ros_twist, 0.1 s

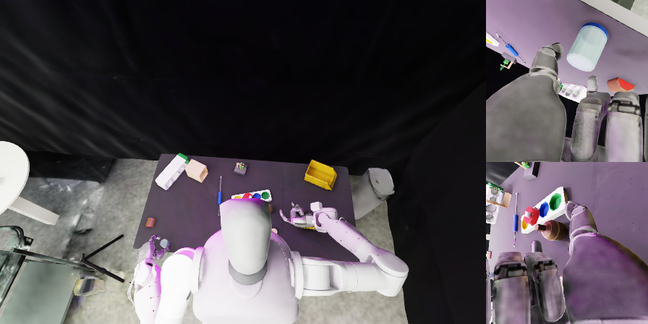R 352 -201 125, 81 52 -26, 54 -84 -2, 61, tips -52 -61 200, -50 -135 201, -25 -78 97, -4 -80 91, 14 -84 82. L 157 432 55, 41 -28 -87, 57 82 0, 57, tips -49 70 196, -49 139 196, -22 83 95, -3 85 90, 15 90 78. Camera -93 -1 1357, 50 3 -87, 4 -100 -1

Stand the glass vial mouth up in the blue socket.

right_twist: {linear: {x: 0.000, y: 0.000, z: 0.000}, angular: {x: 0.00, y: 0.00, z: 0.00}}
right_gripper: {position: 0.064}
right_thumb: {thumb_x: 0.000, thumb_y: 0.000, thumb_z: 0.000}
right_index: {index_x: 0.000, index_y: 0.000, index_z: 0.000}
right_middle: {middle_x: 0.000, middle_y: 0.000, middle_z: 0.000}
right_ring: {ring_x: 0.000, ring_y: 0.000, ring_z: 0.000}
right_little: {little_x: 0.000, little_y: 0.000, little_z: 0.000}
left_twist: {linear: {x: -0.001, y: 0.001, z: -0.013}, angular: {x: 0.00, y: 0.00, z: 0.00}}
left_gripper: {position: 0.060}
left_thumb: {thumb_x: 0.000, thumb_y: 0.000, thumb_z: 0.000}
left_index: {index_x: 0.000, index_y: 0.000, index_z: 0.000}
left_middle: {middle_x: 0.000, middle_y: 0.000, middle_z: 0.000}
left_ring: {ring_x: 0.000, ring_y: 0.000, ring_z: 0.000}
left_little: {little_x: 0.000, little_y: 0.000, little_z: 0.000}
